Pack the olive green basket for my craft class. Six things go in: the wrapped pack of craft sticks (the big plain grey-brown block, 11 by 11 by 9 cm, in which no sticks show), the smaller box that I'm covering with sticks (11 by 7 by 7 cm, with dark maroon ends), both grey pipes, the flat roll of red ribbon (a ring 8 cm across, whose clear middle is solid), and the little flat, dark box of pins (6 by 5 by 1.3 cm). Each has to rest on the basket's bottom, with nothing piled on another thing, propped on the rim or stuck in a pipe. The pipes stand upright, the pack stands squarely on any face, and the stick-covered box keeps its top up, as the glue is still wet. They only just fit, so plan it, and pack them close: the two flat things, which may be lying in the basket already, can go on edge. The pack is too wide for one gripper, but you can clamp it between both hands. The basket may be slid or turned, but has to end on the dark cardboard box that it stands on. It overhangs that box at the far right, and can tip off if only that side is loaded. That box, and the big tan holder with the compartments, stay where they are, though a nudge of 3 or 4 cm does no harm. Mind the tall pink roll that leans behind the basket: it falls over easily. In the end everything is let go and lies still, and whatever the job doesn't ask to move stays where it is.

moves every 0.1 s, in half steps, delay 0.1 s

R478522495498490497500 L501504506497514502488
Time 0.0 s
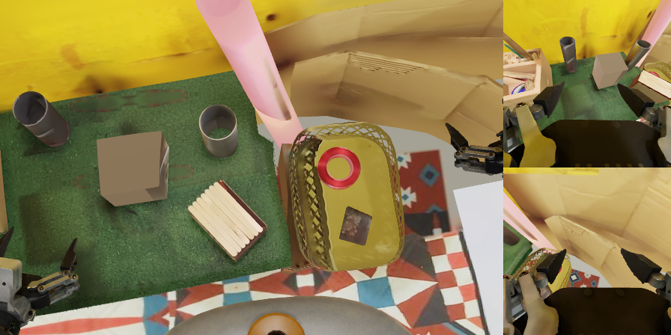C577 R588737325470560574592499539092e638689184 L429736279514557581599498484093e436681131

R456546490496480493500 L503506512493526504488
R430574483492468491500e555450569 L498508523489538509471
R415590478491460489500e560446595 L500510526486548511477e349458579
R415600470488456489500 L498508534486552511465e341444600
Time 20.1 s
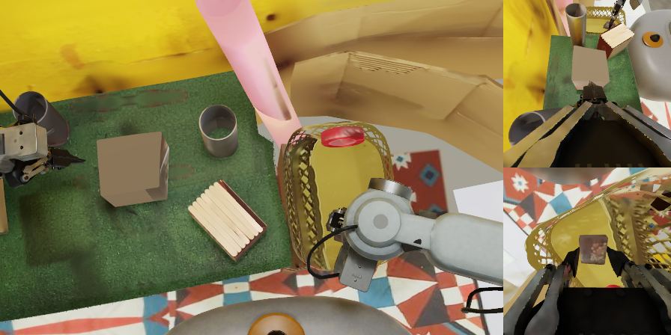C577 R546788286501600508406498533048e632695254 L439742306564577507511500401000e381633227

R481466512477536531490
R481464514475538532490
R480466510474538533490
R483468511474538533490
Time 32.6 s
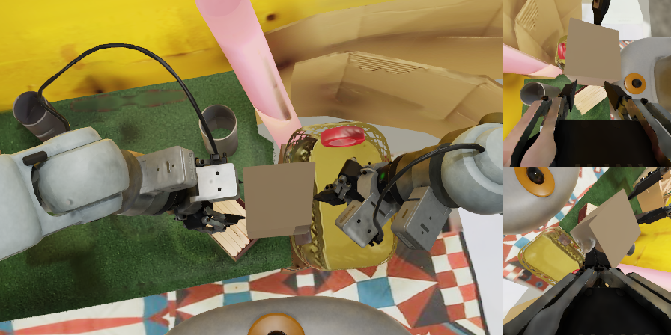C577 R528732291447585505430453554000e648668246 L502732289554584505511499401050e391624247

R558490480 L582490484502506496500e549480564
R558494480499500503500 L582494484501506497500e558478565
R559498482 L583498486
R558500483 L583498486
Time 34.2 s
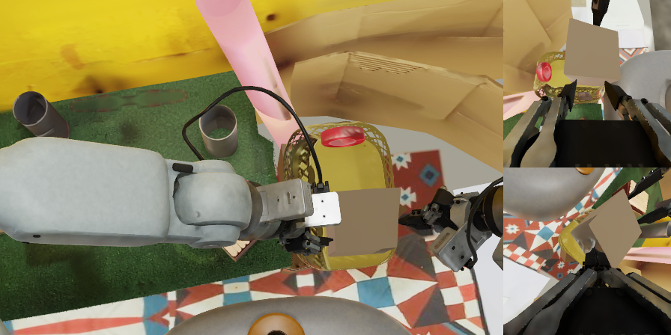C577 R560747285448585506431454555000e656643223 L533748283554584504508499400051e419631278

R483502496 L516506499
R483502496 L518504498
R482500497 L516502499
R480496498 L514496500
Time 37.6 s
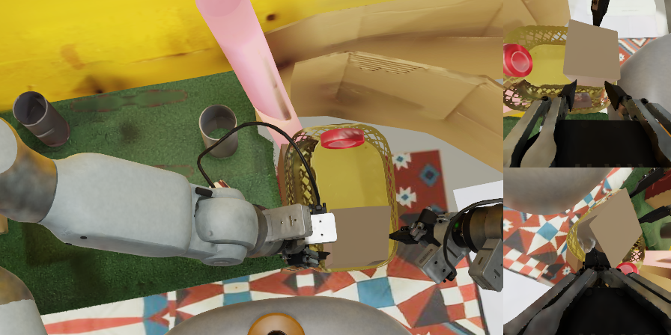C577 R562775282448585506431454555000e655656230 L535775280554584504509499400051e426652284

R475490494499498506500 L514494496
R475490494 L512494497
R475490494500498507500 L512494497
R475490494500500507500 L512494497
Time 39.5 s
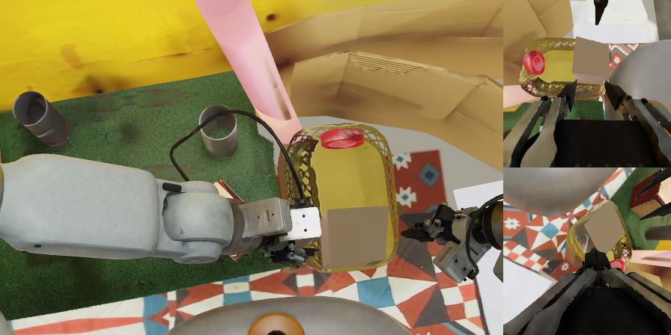C577 R563762282448585504427453549005e656649227 L527760281556582506511500401051e414640276

R403472511519450481523 L375470553502466503509
R381462513523444483535 L366466553502462503513e397474388
R376462514524444482524 L367466551502462503509e404482376
R371466513524446482535e411636615 L368466550503460501511
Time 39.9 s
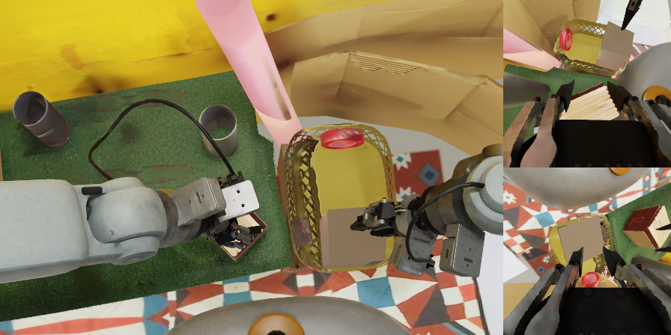C577 R544758283461592499409461514040e650668241 L503754291552583520534501406062e396634258

R367466510523444483525e385620629 L367466551503458501508
R369470509523446483536 L363470548503456501511
R376476514524446482525 L365470549504454500508
R385482508523446481518e352506633 L364472547506452499511
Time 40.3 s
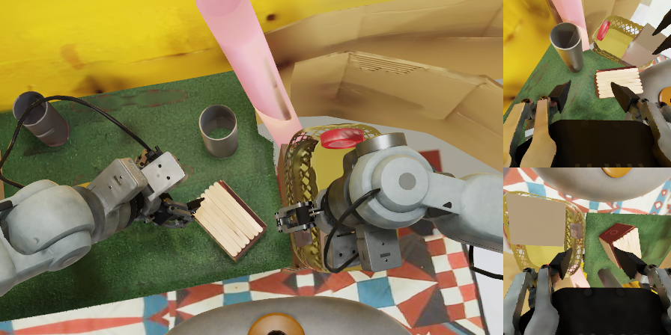C577 R519752285474597501407475472079e627688267 L477747301543583536561503420073e383634232

R393486510525446480507e354454636 L363472548506452499508
R416492510523452481500 L361476549505450497509
R435498510519460481500 L357478554507448496505
R458502508513472487500e424442555 L354484554507450496500
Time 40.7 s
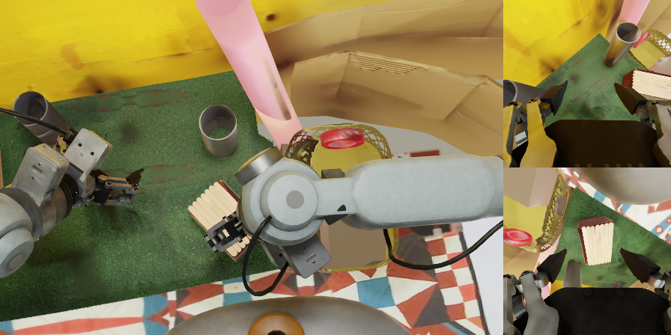C577 R498749285484598509422493438091e600684289 L450741310530580552584503446084e377641208

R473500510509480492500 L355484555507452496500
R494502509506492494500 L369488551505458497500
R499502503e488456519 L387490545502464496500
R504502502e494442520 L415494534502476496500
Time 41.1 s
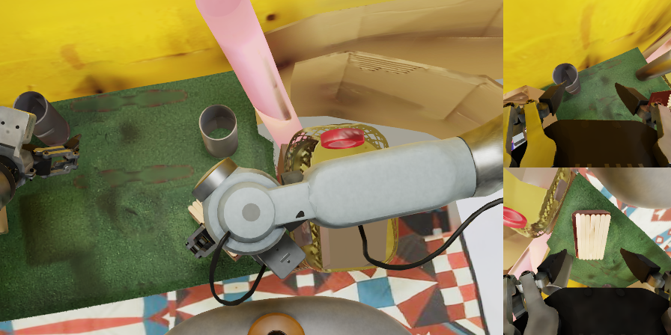C577 R492749285487598513430500429091e590676296 L426739320516577561596501474085e377646198

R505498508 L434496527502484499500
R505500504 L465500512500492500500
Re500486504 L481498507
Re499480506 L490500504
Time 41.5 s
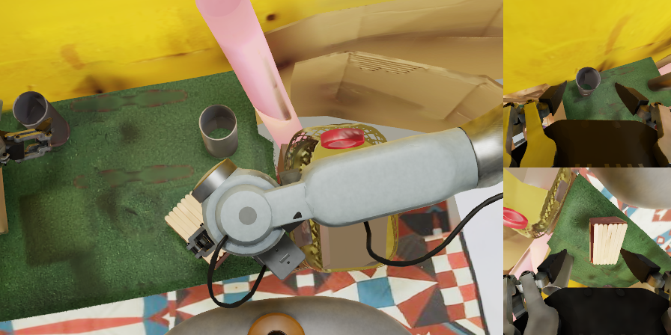C577 R493749286488598513429501429091e589670298 L417738324512577563598499483085e377646198

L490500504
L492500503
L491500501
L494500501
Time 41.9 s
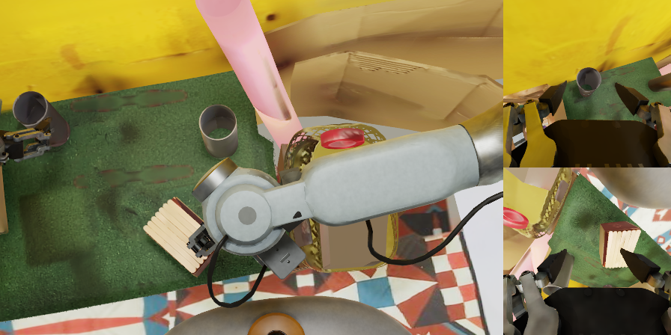C577 R493749286488598513429501429091e589669299 L416738324511577563598500483085e377646198

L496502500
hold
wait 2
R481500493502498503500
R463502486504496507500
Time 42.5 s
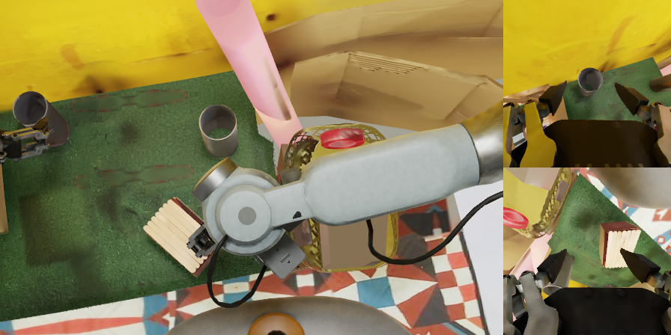C577 R492749286488598514429501429091e588668299 L416738324511577563599500483085e377646198

R441504473508494509500e447480514
R431506470511492510500e435472517
R441510478511492510500
R453520482507494507500
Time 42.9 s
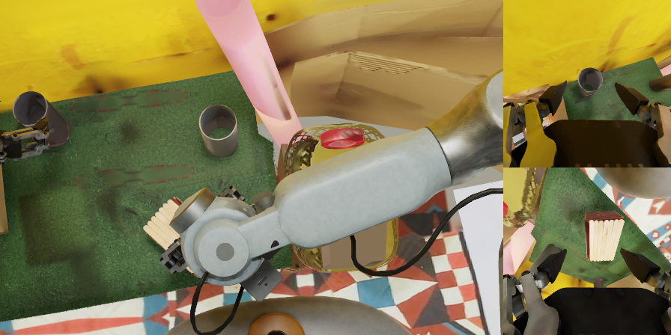C577 R480750281480596519432501426091e579666301 L416738324511577563599500483085e377646198

R472532489e468502501
R482540495e475498502
R494546509
R494550506
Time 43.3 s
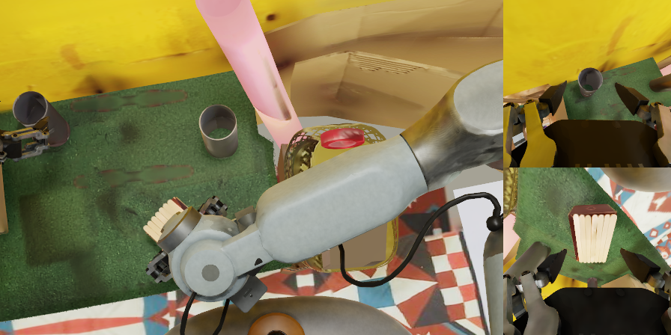C577 R475756280477595521434500425091e573668301 L416738324511577563599500483085e377646198

R498546504
R497538502
R499524503
R500514500
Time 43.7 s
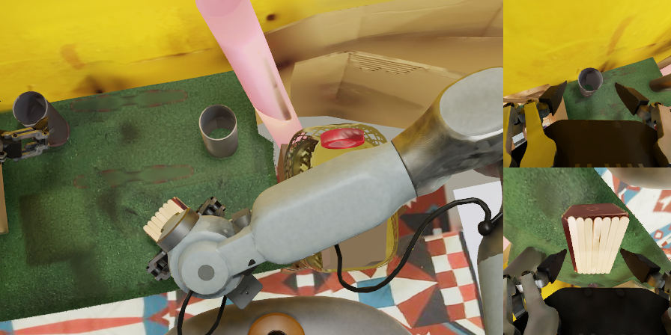C577 R474764281478595521434501425091e572671301 L416738324511577563599500483085e377646198

R500506500501500502468
R500504500501500502468
R502502499500500500475
R502502499500500500488e505512497
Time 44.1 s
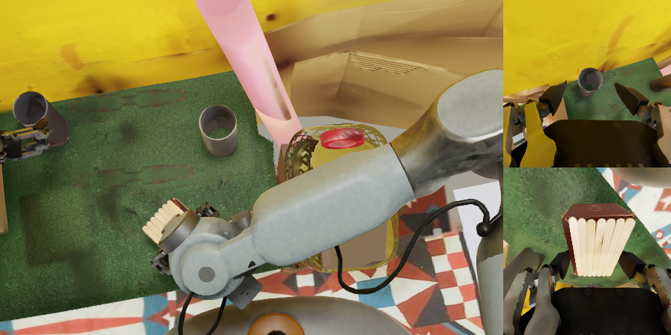C577 R473765281477595521434501425073e571672300 L416738324511577563599500483085e377646198

R502502499500500500488e505512497
R502502499500500500488
hold
hold
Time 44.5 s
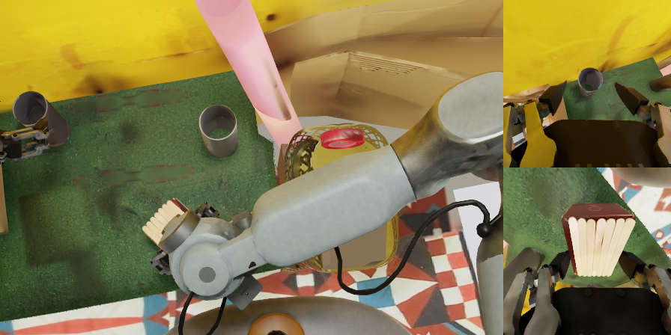C577 R473765281477595521434501425073e572673300 L416738324511577563599500483085e377646198

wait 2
R502482499
R502462499
R532458513502508499490
R564468526503516501490
R602470542503524501490
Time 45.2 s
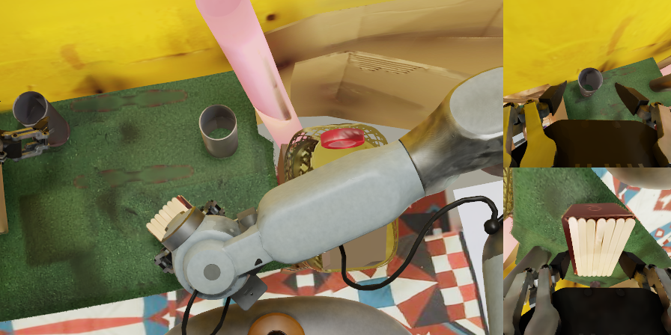C577 R478760282479595522431501428073e576670300 L416738324511577563599500483085e377646198

R620462552501528502490
R628460561500532500490e630442478
R628460561498532501490e628438467
R628468561501534502490
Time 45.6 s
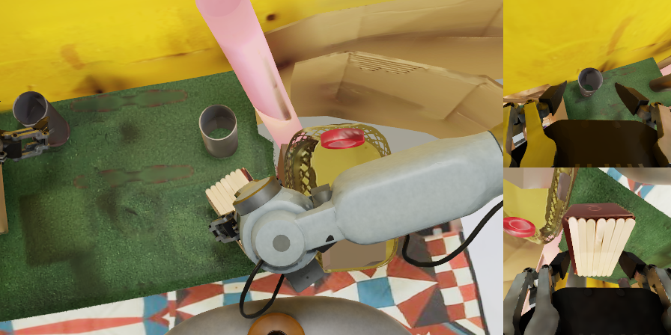C577 R502753293484595526417501444073e599663297 L416738324511577563599500483085e377646198

R633476561501536502490
R633488554498538501490
R637496556500540500490
R621510542500538500490
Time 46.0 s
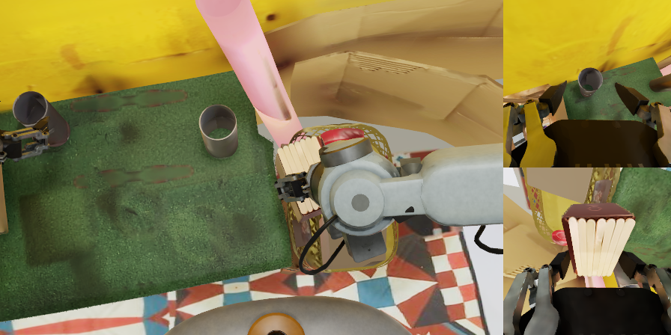C577 R528750305490595529405500468073e623656285 L416738324511577563599500483085e377646198

R605520531502534499490
R576522519501524497490
R554520511501518497490
R525510506500510500490
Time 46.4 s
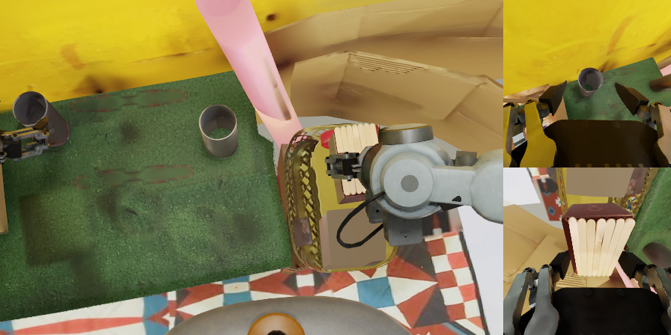C577 R547753311497595531401501488073e635654274 L416738324511577563599500483085e377646198

R510504501
hold
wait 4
R503516501
R503532501
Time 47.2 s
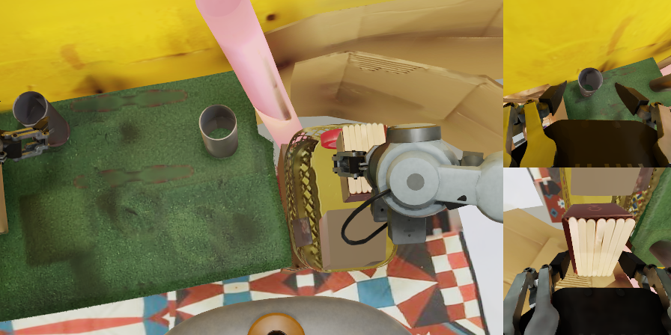C577 R549754311498595531400500491073e636655273 L416738324511577563599500483085e377646198

R503550498
R501558497
R501562494
R501560494
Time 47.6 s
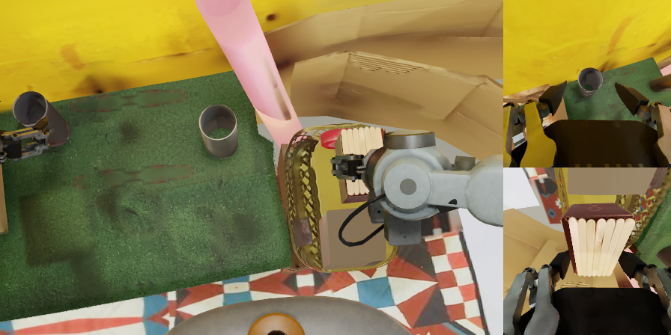C577 R549764312498595531400500491073e635659274 L416738324511577563599500483085e377646198

R502562496
R502564496
R502560496
R501552497e491532501
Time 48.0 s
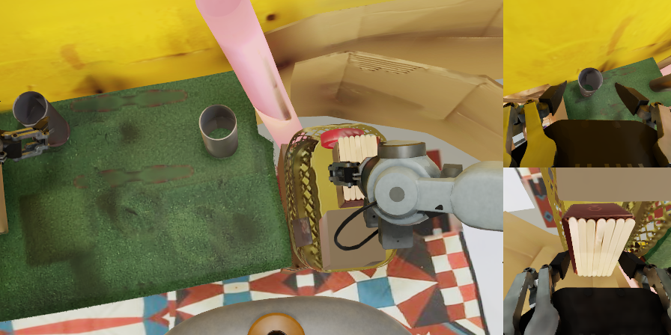C577 R550775312498595531400500491073e632664275 L416738324511577563599500483085e377646198

R501538497e493528497
R498528497
R496516500
R498510501
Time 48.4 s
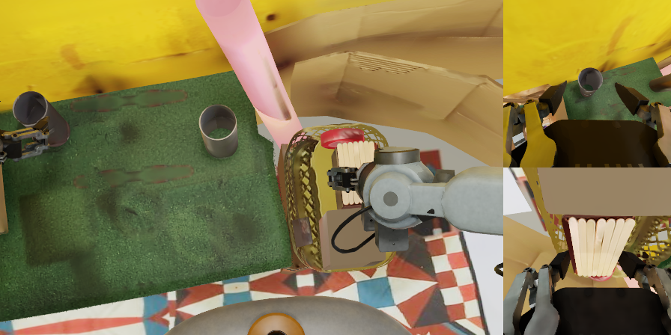C577 R550782311498595531400501491073e631668275 L416738324511577563599500483085e377646198

R497506499
R496502498
R496502498
R499500498
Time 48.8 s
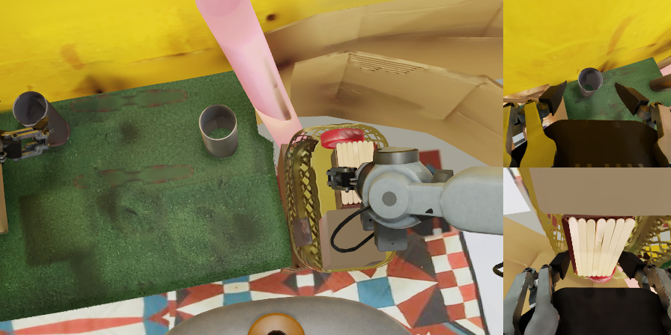C577 R550783312498595531400501491073e631668275 L416738324511577563599500483085e377646199

hold
R499500498500498500514 L500518507
R499500498500498500510 L502536515
R498484497500500500508 L501552516
R499466494 L498556515
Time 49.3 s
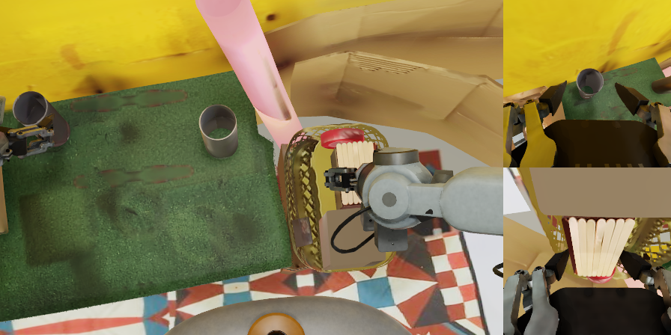C577 R550783311498595531400501491081e631668275 L417742327511576564599500483085e377643204

R500440493 L496548512
R501424490 L496538509
R502446499495512508500 L497522507
R508474505491524515500 L498514504
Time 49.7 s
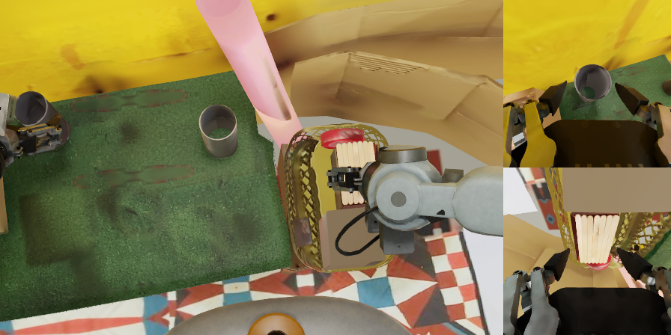C577 R550773309498595530400500493082e634664273 L416750330511577563599500483085e378639215

R528480515484538524505 L499506503500498500460
R541472519480548532505 L501504502500500500460
R561456526483550537507e568472398 L502500499500500500465
R570446522485546540505e569468381 L500500500500500500484
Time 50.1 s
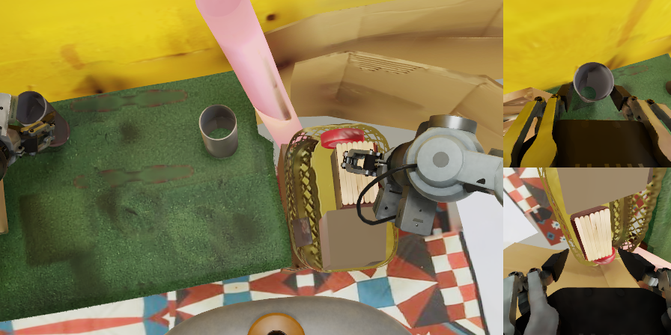C577 R555767310485597519404481521086e643659262 L416752330511577563599500483057e378639217

R591436514486544542505 L500500500500500500489
R600428508490542544500 L502500499500500500489
R604432501497538540500 L500500500500500500489
R596440492500532533500 L500498500
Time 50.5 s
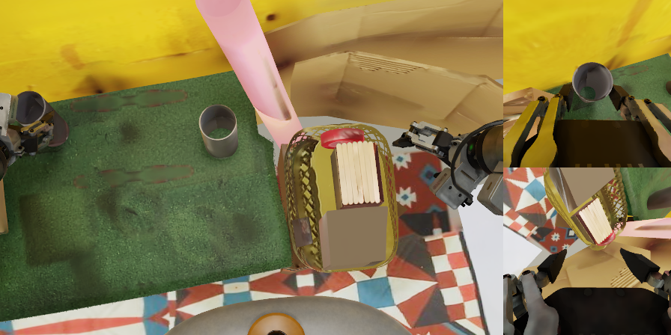C577 R571754311460590518424457549091e654650236 L416752330510577563599500483055e378639217

R570460484500524523500
R551476487501518516500 L500500500
R523490488500508507500 L503500501
R514500496
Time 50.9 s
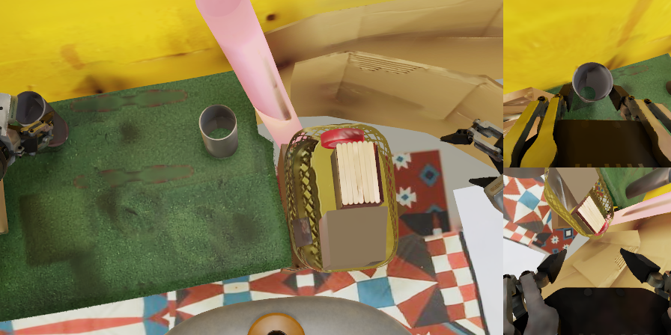C577 R583746309449582525440445559091e657644218 L416752330510577563599500484055e378639216

hold
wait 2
L500480500
L500458500
L529448501
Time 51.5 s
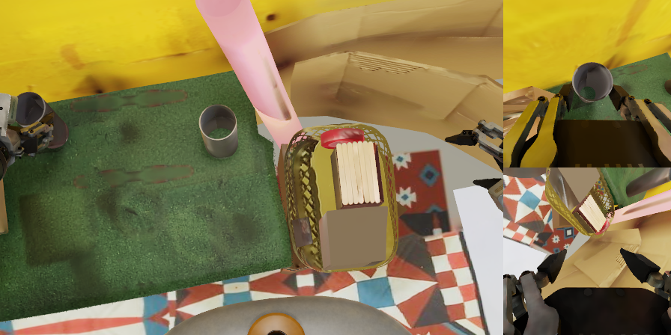C577 R584746309449582525441445559091e657643217 L416750329510577562599500483055e378639215

L557450497502502499490
L592442485502508499490
L604430482502508499490
L619424479502510499490
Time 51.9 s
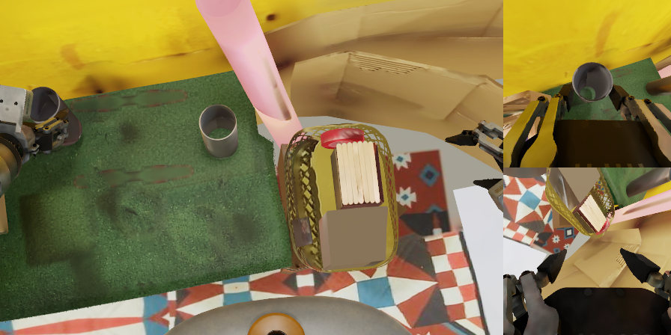C577 R584746309449582525441446559091e657643217 L428740327511577563598500482055e378638212

L620426477500510500490
L621428474500512500490
L620430472503514501490
L620434472503516501490
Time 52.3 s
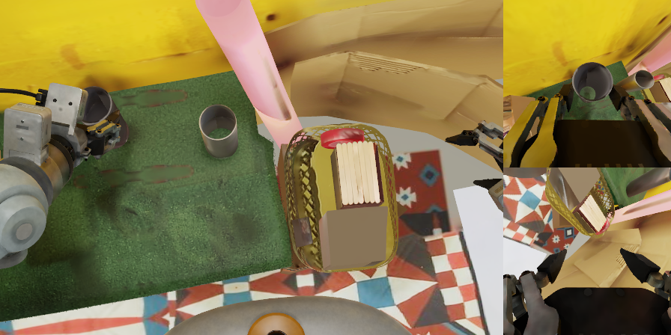C577 R584746309449582525441446559091e657643217 L451726322515578561597500476055e379634218

L621438471502516499490
L622444473502518499490
L624452472503520501490
L625468473503522501490
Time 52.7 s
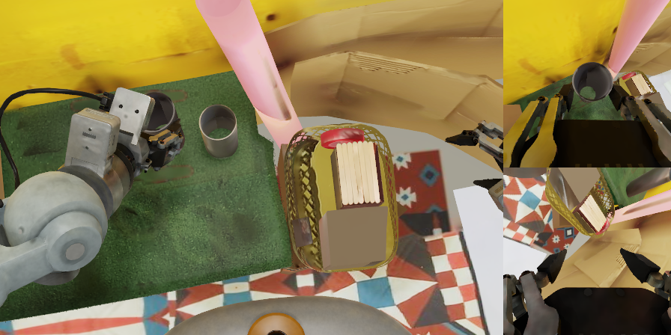C577 R584746309449582525441446559091e657643217 L475715316522577559594500466055e384625231

L628482474502524499490
L625512481500524500490
L623532489502524499490
L610560502500520500490
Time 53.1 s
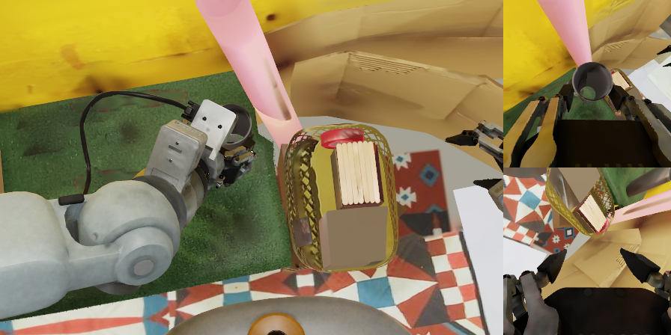C577 R584746309449582525441446559091e657643217 L501714311532577556587500450055e397618252

L600576513500518500490
L588592523500514500490
L581600527500512500490
L560594528500508500490
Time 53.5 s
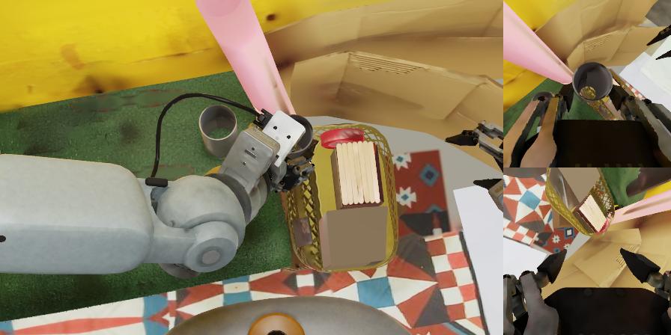C577 R584746309449582525441446559091e657643217 L522730313539576551579500439055e414625273

L546584528500506500490e549568545
L528562525e531552528
L519544519500502500490
L509518514
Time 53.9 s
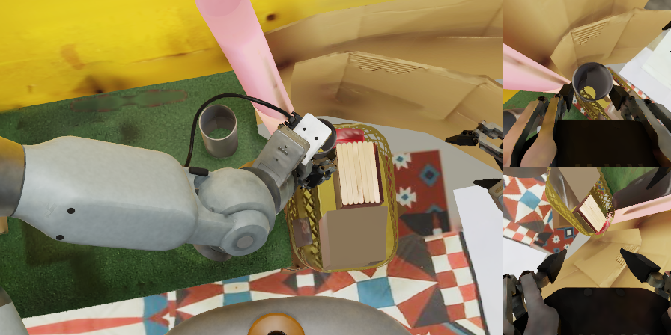C577 R584746309449582525441446559091e657643217 L531744316542577549576499435055e424636282

L498508508
L499500506
L499500506
L499500506
